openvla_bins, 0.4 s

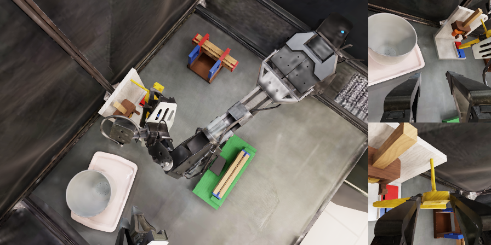R -89 -67 621, -32 -73 61, 40 -69 -61, 37. L -125 215 537, -38 -62 68, 61 -72 -32, 36. Camera 766, 0 -18 -98

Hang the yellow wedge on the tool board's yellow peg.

123 124 129 128 128 128 0 128 128 128 128 128 128 146
